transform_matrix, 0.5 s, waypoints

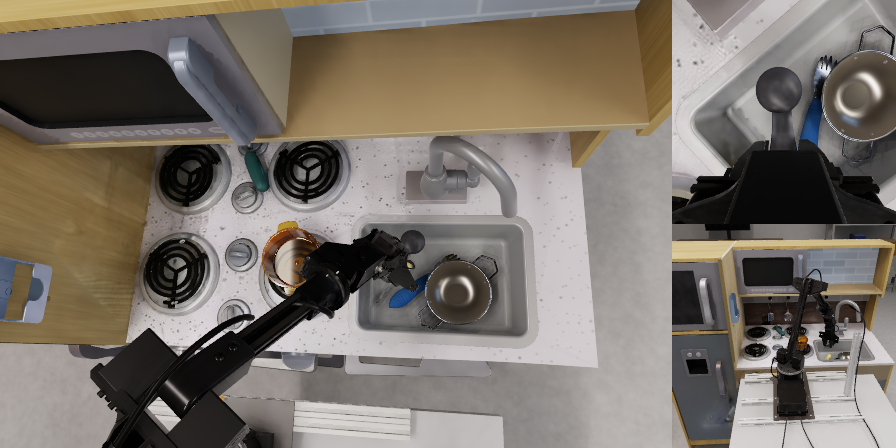R 268 -196 95, 12 -11 -99, -62 -78 1, 23. Camera 153 -249 767, 25 19 -95, 6 -98 -18
matrix: 0.775 -0.621 0.118 0.268 -0.612 -0.784 -0.108 -0.196 0.159 0.011 -0.987 0.095; gripper: 0.023

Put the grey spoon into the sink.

matrix: 0.734 -0.672 0.094 0.256 -0.666 -0.740 -0.095 -0.204 0.134 0.007 -0.991 0.043; gripper: 0.036
